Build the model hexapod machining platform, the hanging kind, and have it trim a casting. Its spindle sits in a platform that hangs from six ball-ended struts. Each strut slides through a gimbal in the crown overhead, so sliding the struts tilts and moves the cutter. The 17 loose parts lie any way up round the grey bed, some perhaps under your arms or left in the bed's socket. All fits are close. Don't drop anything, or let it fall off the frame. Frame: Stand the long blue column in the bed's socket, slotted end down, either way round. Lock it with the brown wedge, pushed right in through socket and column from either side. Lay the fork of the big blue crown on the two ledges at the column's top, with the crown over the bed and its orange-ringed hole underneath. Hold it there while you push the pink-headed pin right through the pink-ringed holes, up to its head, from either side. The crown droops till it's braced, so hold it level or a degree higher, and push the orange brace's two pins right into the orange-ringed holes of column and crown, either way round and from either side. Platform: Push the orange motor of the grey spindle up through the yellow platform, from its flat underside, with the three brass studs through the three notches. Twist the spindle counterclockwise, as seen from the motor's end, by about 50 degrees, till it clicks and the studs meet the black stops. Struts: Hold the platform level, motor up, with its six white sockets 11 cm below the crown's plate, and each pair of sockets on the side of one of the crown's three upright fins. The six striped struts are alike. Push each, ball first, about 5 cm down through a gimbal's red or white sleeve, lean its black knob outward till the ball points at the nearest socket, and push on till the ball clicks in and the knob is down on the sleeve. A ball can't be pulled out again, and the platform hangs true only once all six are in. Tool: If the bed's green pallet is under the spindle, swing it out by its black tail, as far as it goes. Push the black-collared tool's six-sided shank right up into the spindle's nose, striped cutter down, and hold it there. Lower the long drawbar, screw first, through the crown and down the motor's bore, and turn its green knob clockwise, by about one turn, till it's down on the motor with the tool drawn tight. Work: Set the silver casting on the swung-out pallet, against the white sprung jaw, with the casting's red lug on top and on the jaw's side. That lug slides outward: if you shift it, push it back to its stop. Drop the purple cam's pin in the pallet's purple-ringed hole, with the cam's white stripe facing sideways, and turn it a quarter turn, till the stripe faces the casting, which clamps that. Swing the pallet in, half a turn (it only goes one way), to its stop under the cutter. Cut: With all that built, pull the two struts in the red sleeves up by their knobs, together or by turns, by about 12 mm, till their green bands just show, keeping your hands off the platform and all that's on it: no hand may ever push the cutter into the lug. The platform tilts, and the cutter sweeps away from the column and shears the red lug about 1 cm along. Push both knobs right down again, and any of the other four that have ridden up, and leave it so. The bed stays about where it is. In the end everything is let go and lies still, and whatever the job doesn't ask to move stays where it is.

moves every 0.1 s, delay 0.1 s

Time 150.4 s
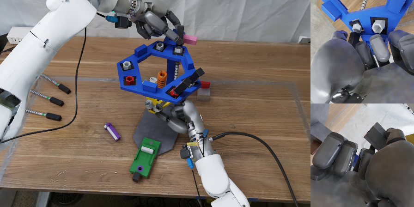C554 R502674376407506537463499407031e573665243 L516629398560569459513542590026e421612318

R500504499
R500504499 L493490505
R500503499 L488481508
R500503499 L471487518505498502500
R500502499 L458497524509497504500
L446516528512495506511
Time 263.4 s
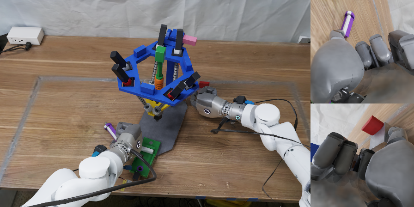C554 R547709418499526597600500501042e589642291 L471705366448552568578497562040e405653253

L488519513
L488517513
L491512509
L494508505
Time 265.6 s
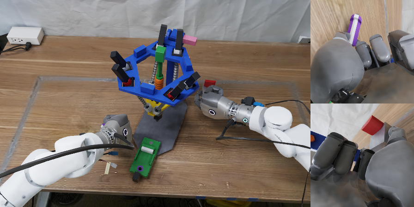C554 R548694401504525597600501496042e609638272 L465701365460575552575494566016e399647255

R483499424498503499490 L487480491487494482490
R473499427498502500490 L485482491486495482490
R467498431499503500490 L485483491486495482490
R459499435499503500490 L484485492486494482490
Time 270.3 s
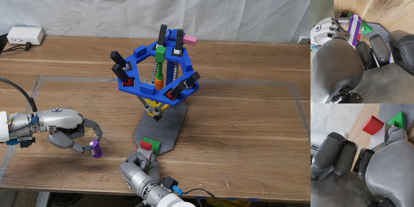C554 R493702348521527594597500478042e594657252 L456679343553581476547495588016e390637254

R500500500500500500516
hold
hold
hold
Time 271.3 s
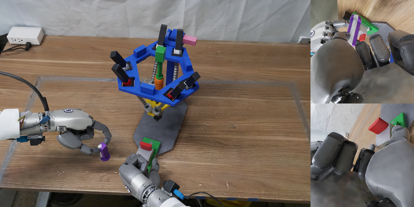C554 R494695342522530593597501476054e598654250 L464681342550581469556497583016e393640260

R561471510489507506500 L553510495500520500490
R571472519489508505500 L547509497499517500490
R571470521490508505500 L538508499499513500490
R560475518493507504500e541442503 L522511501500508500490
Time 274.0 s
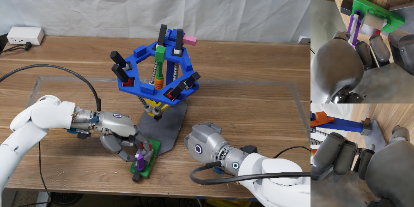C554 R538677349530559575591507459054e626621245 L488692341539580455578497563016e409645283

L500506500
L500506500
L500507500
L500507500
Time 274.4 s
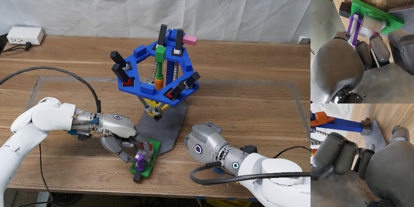C554 R538677349530559575591507459054e626621245 L488694341540580455578497563016e410646283

L499507499
L499506499
L500505499
L500504499
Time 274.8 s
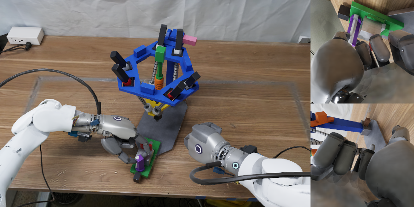C554 R538677349530559575591507459054e626621245 L488696341540580455578497563016e411646284

L500503499
L500502499
L500502499
L500502499
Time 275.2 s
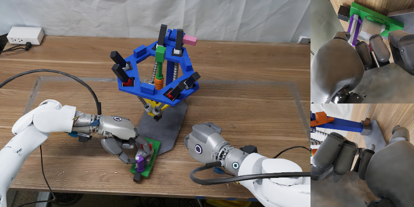C554 R538677349530559575591507459054e626621245 L488696341540580455578497563016e411646284

L500502499
L500502499
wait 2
L499502500499500500526
L499502500499500501526
L499502499500500501520
L501497500
L500498501
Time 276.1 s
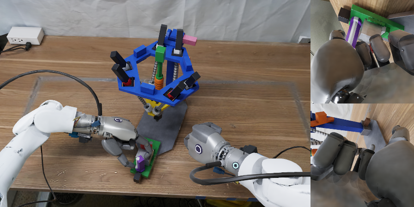C554 R538677349530559575591507459054e626621245 L488697341539580455578498563036e411646284

L500498501
hold
L501493500500494500500
L502487499500488501500
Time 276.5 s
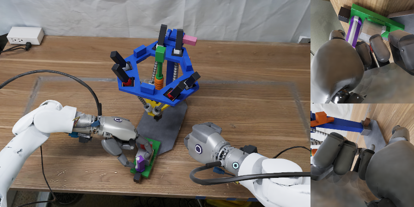C554 R538677349530559575591507459054e626621245 L488696341540580455577498564036e410647281

L501489495501480502500
L501492493502476503500
L501496490501474503500
L502496490501474503500
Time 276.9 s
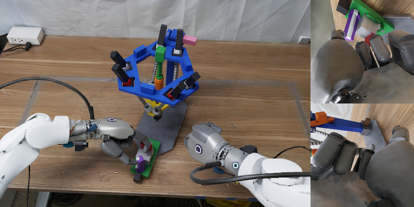C554 R538677349530559575591507459054e626621245 L488693342548583470555499584036e402649261

L502498490501474503500
L503497491500474503500
L504498491499474503500
L505498492499474502500
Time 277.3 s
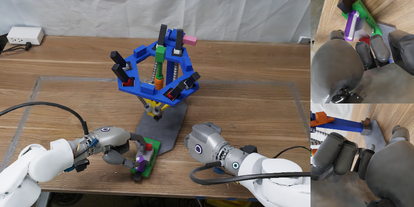C554 R538677349530559575591507459054e626621245 L487693342550586491519500598036e404651236

L507499492499474502500
L510501490498474502500
L513502490498476500500
L514503491497477499500
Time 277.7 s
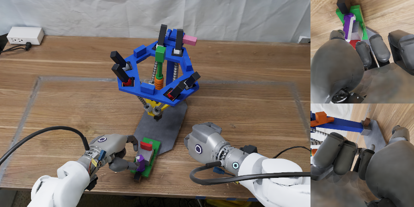C554 R538677349530559575591507459054e626621245 L486694341543590512476499597037e418655220

L513505493497482499500
L515504493498487498500
L509504496499492500500
L507504497498495500500
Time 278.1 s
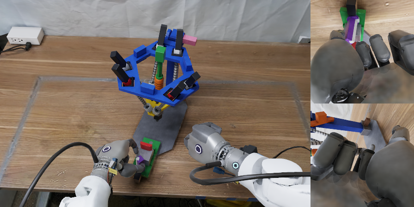C554 R538677349530559575591507459054e626621245 L488695340539590519456501590037e430658215

L504503498
L503500499
L501500500500499500462
L501500500500499500462
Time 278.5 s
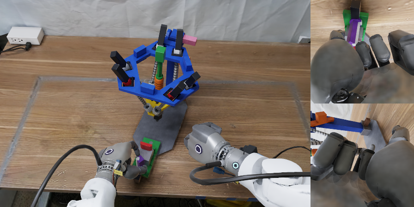C554 R538677349530559575591507459054e626621245 L489696340538591518454502589026e433658215

L502500500500500499487
L501500500500500499487
L500500500500500500487
hold
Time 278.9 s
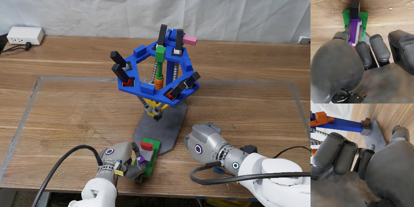C554 R538677349530559575591507459054e626621245 L489696340539590518454502589016e433658215

hold
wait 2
L500500500500508500490
L500500500500516500490
L495500502501518501490
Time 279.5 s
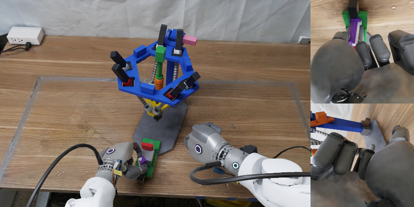C554 R538677349530559575591507459054e626621245 L491696339542590514464503593016e428657216

L493500503501518502490
L493500503501518502490
L493500503500518502490
L493501504500518502490
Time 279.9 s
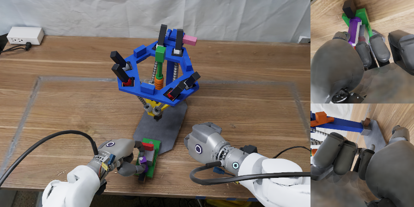C554 R538677349530559575591507459054e626621245 L491696339544590504486502599016e416655222

L494501504501519501490
L495501503501519501490
L495501504501518502490
L496501504500518502490
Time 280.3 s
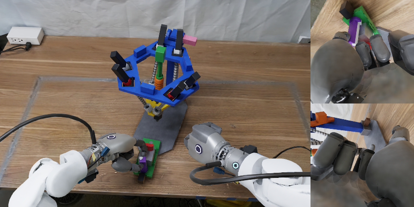C554 R538677349530559575591507459054e626621245 L491696339543590492517501599016e405652234

L496501503500519501490
L496501503500519501490
L498502503501519501490
L499502503501519501490
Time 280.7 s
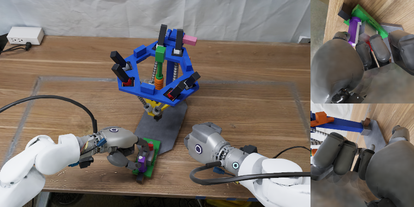C554 R538677349530559575591507459054e626621245 L490696340539590481542501591016e400649249

L499501503500519501490
L499501503500519501490
L500501503500519500490
L500501502500519500490
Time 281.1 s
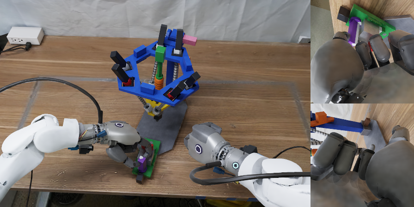C554 R538677349530559575591507459054e626621245 L490696340533590472562501578016e401647263

L500501502500519501490
L501501502500519501490
L501501502500520501490
L501500502500520500490
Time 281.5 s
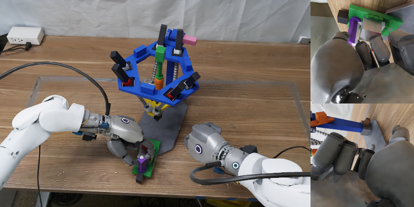C554 R538677349530559575591507459054e626621245 L490696340525590464581501559016e406644280

L501500502500519500490
L501500502500511501490
L501501502500504501490
hold
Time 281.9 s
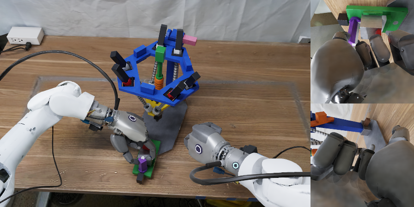C554 R538677349530559575591507459054e626621245 L490696340517590460591501542016e414640294

hold
hold
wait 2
L499500501500500500518
L499500501500500500518
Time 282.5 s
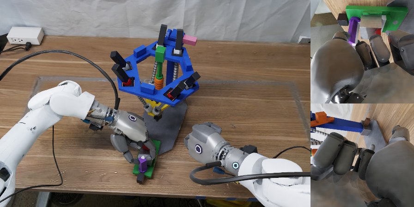C554 R538677349530559575591507459054e626621245 L491696340517590460591501541016e414640295

L499500501500499501515
hold
hold
hold
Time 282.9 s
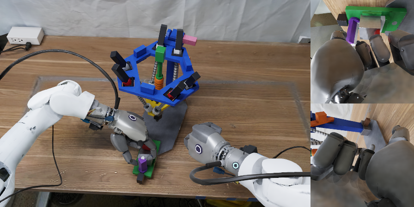C554 R538677349530559575591507459054e626622245 L490696340517590460591502542029e414640295

hold
R498501499498503501535 L498489503
R496502497495506503535 L497478506
R489501494492509506517 L487464510501499498500
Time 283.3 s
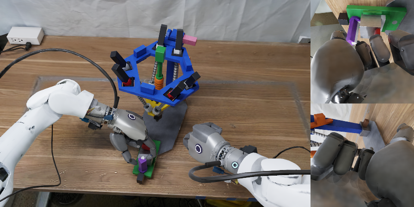C554 R538677348532561573589506456079e624624245 L490693341517590460591502542029e412639294

R484499492490511507500e481535507 L477455511500497497500
R464493487487508507500e470546522 L463451511500494497500e464469495
R447487484486505507500 L456450509500493496500e461466490
R434489487491499505500 L452450509499493495500
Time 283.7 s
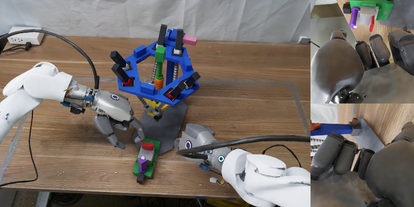C554 R531679343536575555582503442088e616637250 L480675345526588460588496548029e402631293

R431496491494495503500 L454450510499492495500
R433510490495494501500 L458448515499490494500
R435516492496494500500 L461446518498490493500
R438526492497493499500 L468443523498488492500
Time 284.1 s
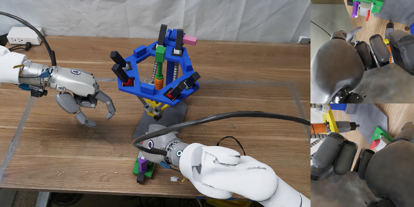C554 R503682339532581549584499446088e595653264 L461650350542583462579487560029e391618289

R441531493498493498500 L473443527498487491500e487475495
R444535493499493497500 L493441531497484488500
R444535493499492497500 L509444534496482487500
R453532495499494498500 L525460524497486488500
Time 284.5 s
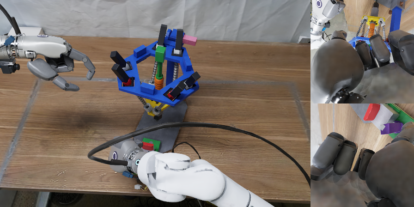C554 R482695338530581550589496454088e580658270 L457626364563572470560479577029e386611286

R463529498499495498500 L533474516498489490500
R481524503500497499500 L532490507498493494500
R493520507 L526497501498495496500
R501514507 L517501499499498498500
